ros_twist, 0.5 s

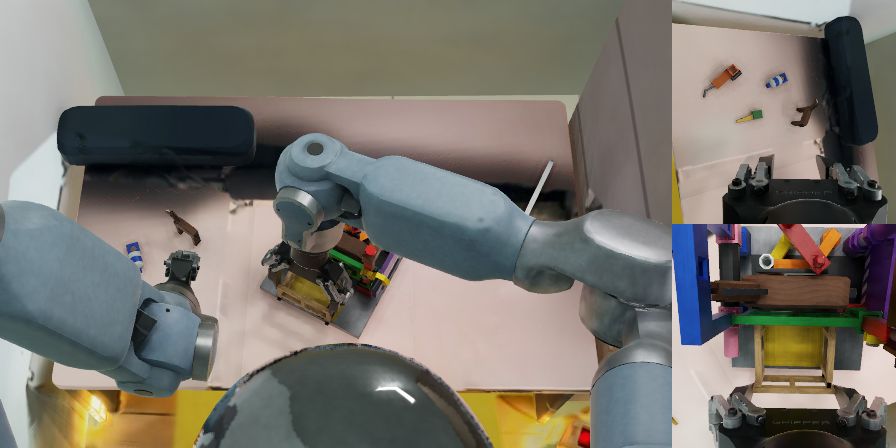R 441 4 66, -12 10 -99, -56 -83 -2, 86. L 447 154 174, 57 0 -82, 79 -26 55, 47. Camera 5 8 1215, 43 -5 -90, -11 -99 0

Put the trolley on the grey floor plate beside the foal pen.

right_twist: {linear: {x: 0.017, y: -0.013, z: -0.003}, angular: {x: -0.01, y: 0.01, z: 0.01}}
right_gripper: {position: 0.045}
left_twist: {linear: {x: 0.000, y: 0.000, z: 0.000}, angular: {x: 0.00, y: 0.00, z: 0.00}}
left_gripper: {position: 0.048}
